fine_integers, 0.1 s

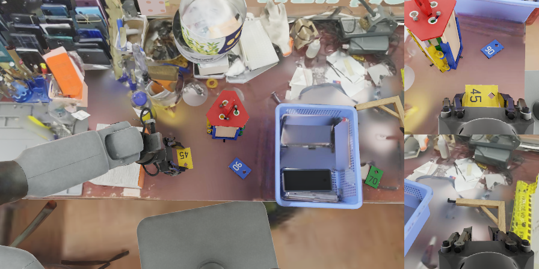R 368 -638 115, 57 9 -82, 15 -99 -1, 33. L 395 25 107, -2 -49 -87, -100 1 1, 61. Camera 177 11 1228, 24 -4 -97, -18 -98 0
36799,-63839,11510,-29380,-2153,-9329,3266,39499,2495,10704,19166,-19364,4904,6117

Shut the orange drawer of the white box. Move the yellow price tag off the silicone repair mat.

36681,-66305,10787,-29596,-1610,-9228,3242,39380,603,9575,18440,-19973,4775,1966
